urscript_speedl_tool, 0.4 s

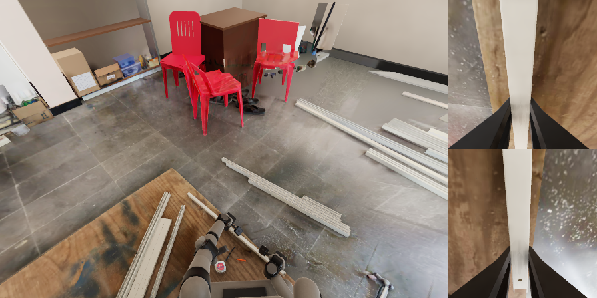R 258 1298 338, 6 100 6, 66 -9 75, 18. L -16 1301 579, -6 98 16, -66 9 -75, 18. Camera 1340, -2 71 70, 100 3 0

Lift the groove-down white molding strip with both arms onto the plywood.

speedl(in_tool([0.001, 0.000, -0.001, 0.00, 0.01, 0.01]), a=5) # right
rq_move(143) # right
speedl(in_tool([-0.002, -0.003, -0.001, 0.00, 0.00, 0.00]), a=5) # left
rq_move(254) # left
